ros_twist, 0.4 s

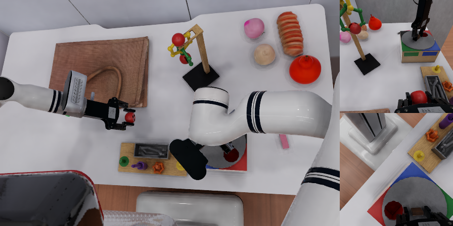R 249 -170 96, 0 0 -100, 73 69 0, 37. L 311 87 121, -1 -67 -74, -100 1 1, 33. Camera 134 -204 831, 25 23 -94, 5 -97 -22

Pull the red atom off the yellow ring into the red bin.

right_twist: {linear: {x: 0.001, y: 0.004, z: 0.075}, angular: {x: 0.00, y: 0.00, z: -0.05}}
right_gripper: {position: 0.047}
left_twist: {linear: {x: 0.000, y: 0.000, z: 0.000}, angular: {x: 0.00, y: 0.00, z: 0.00}}
left_gripper: {position: 0.000}
